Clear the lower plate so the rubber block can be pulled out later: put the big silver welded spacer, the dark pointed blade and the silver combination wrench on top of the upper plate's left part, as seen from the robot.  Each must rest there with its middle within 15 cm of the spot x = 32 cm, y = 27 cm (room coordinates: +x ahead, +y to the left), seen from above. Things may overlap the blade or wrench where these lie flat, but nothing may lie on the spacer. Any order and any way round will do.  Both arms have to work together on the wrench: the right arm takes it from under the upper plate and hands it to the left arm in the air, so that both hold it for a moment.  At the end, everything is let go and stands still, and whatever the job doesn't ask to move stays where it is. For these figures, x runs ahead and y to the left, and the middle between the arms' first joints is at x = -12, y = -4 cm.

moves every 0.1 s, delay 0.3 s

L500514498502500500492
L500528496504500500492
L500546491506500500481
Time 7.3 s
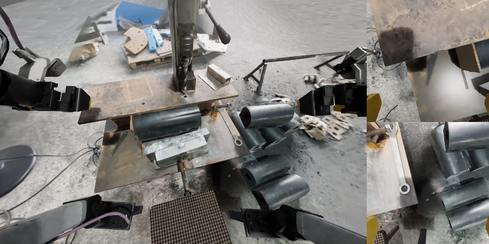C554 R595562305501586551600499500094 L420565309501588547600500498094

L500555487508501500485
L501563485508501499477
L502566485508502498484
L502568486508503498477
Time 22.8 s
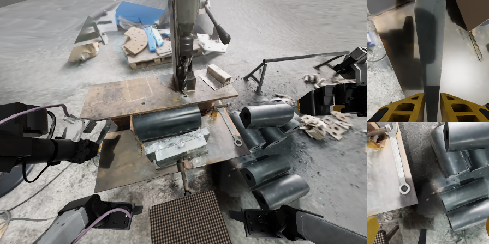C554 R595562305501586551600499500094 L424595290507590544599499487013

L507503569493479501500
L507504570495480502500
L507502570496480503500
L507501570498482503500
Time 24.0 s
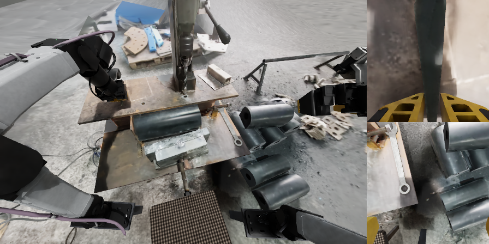C554 R595562305501586551600499500094 L434593345496593536598496521013

L499513497497499504500
L499513496497499504500
L499513496497499504500
L499511497498499503500
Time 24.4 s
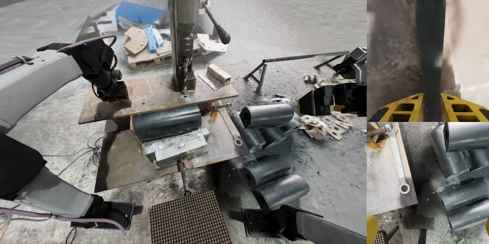C554 R595562305501586551600499500094 L434595345495593537597496522013

L498507499
L499504499
L500502500
hold
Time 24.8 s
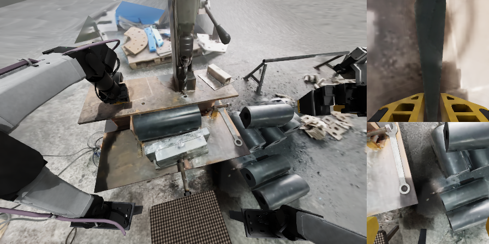C554 R595562305501586551600499500094 L434598344493593535597499523013

hold
hold
L500501500499501500526
L500501500499501500526
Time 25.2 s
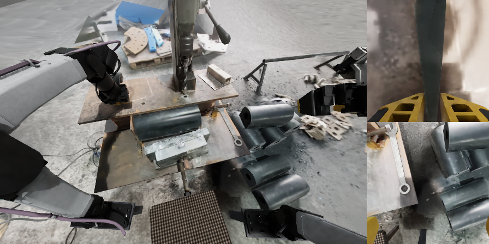C554 R595562305501586551600499500094 L434598344492593535597500523013

L500501500499501500514
hold
hold
hold
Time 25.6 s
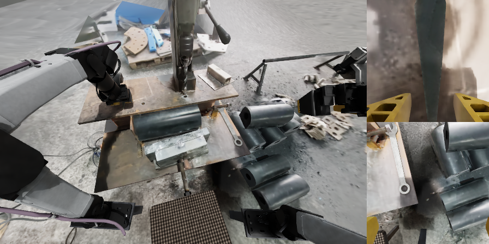C554 R595562305501586551600499500094 L434598344491593535597500523038

L501491497
L502482494
L512469485502507499514
L523456480507514499514
L538460470510525497517
L546464465514533496511
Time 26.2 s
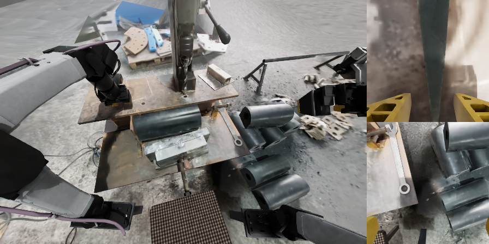C554 R595562305501586551600499500094 L434597342491595531597502523044

L550477459513539496515
L551489458510541497510
L552495458508542497515
L553495458509542497510
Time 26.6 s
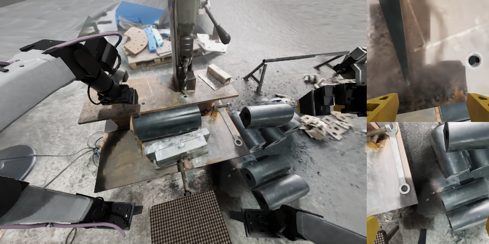C554 R595562305501586551600499500094 L447588332503591541600499494066

L555496458509542496511
L556498458508542495507
L558503458507542495508
L560507457506542495505
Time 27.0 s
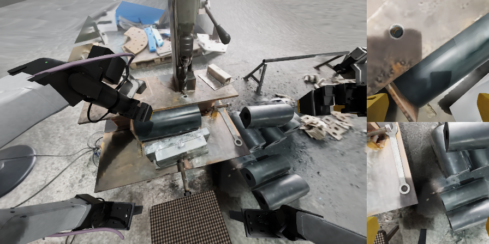C554 R595562305501586551600499500094 L464589319523588542588499453083

L558510458504540494500
L555510460504538494500
L543507468503531495500
L534507474501525496500
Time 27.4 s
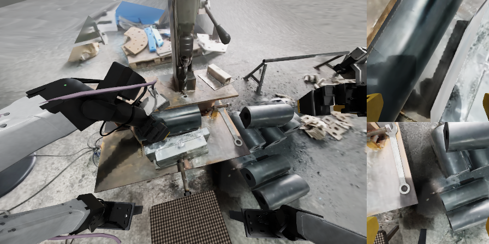C554 R595562305501586551600499500094 L483593306542585532561499421091

L519505484500515497500
L509503490500509498500
L504500493500505498500
L503499494500504498500
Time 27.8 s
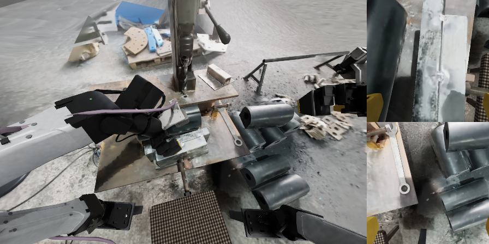C554 R595562305501586551600499500094 L495595298552583521538500407091

L502499494500504498500
L502499495500503498500
L502499495500503498500
L501498497
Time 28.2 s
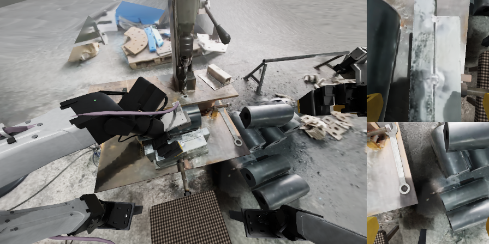C554 R595562305501586551600499500094 L495595298553583520536500407091

L500497498
L500496499
L500497500
L499497500
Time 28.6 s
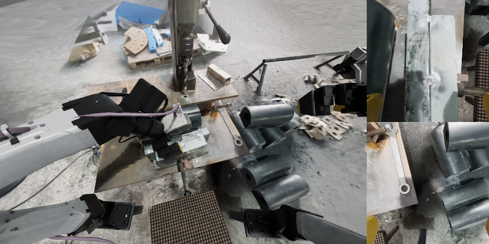C554 R595562305501586551600499500094 L496596297554582518533498406091

L499498500
hold
hold
hold
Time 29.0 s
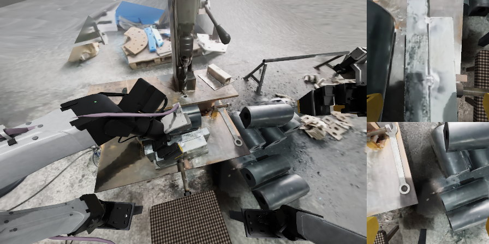C554 R595562305501586551600499500094 L496595296555582518533499406091

hold
L504512503
L508524505
L506536503
L502546500497499503500
L499545499496499504500
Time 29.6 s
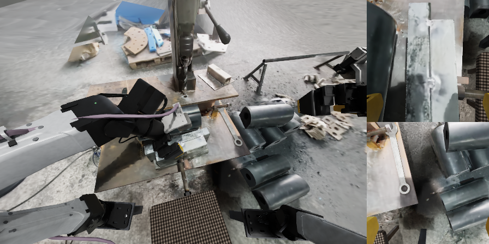C554 R595562305501586551600499500094 L497597298557580520533501405091

L498540498496499504500
L499533499497498503500
L499530500498498503500
L498523500497498503500
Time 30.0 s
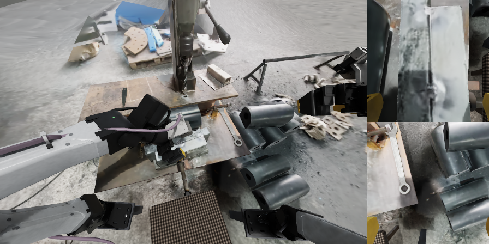C554 R595562305501586551600499500094 L498607298557580520532501405091

L498516500497498503500
L498510501498498503500
L499508502498498502500
L499508502498498502500
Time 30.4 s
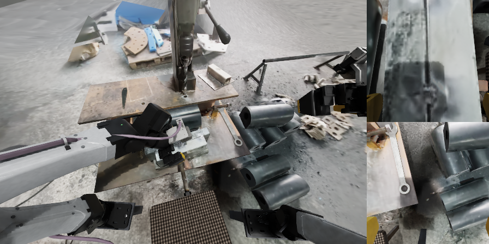C554 R595562305501586551600499500094 L498614297556580519532500405091

L499508502498498502500
L499507501499498502500
L499504501
L499502501
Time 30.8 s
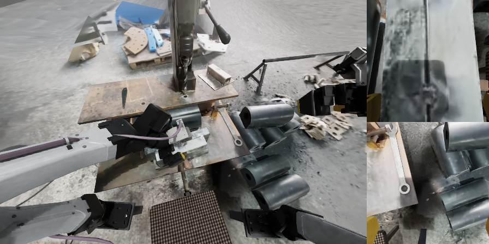C554 R595562305501586551600499500094 L498615297556581518532500405091

hold
hold
hold
L500500499500500500460
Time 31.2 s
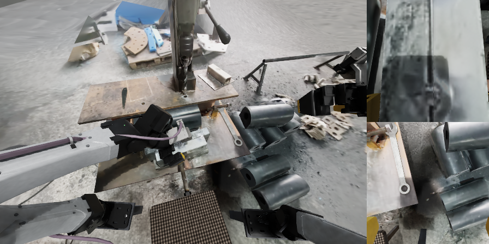C554 R595562305501586551600499500094 L497616298555582519533500406091

L500500499500500500460
L500500500500500500460
L500500501500500500460
L500500501500500500460
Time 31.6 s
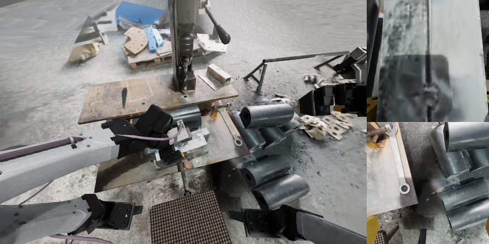C554 R595562305501586551600499500094 L498616297555582519533500406074

L502494502
L503489504501500498490
L506483506502501497490
L508478506503501497490
L508478506503501496490
L508478507503501496490
L507478507503501496490
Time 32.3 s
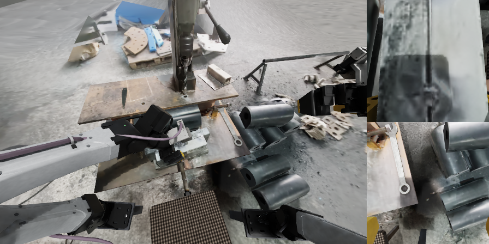C554 R595562305501586551600499500094 L497616297554582519533500406074

L508478506503501496490
L508478506503501496490
L508478506503501496490
L508478506504501495490
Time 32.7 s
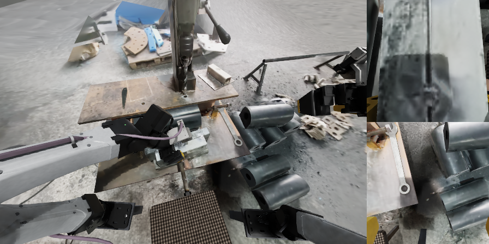C554 R595562305501586551600499500094 L497616297554582518533499406074

L509478505504501494490
L509479505504501494490
L508479505504501494490
L509480505504501494490
